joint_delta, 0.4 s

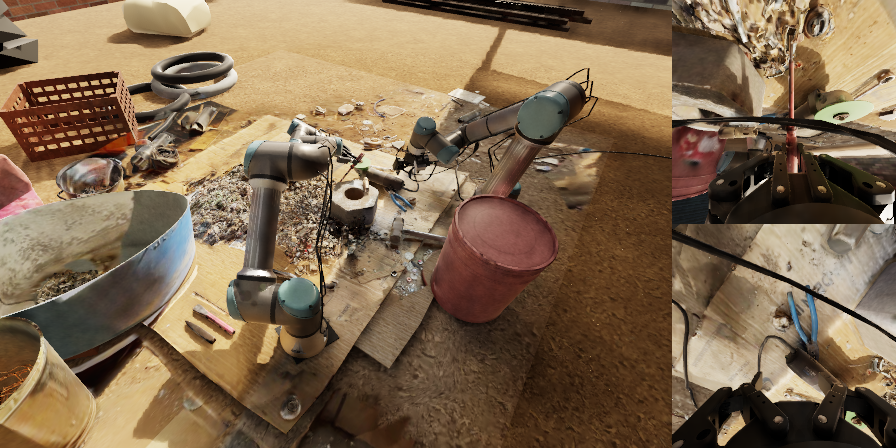R joints 98 -101 141 -148 -102 32, 376 -313 113, 32 -16 -93, 42 91 -1, 88. L joints 49 -39 62 -115 -151 87, 539 -145 152, -56 -68 -48, 78 -63 -1, 20. Camera -548 702 1042, 60 -41 -68, -56 -83 0

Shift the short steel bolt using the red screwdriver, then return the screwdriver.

L498509482505501497480
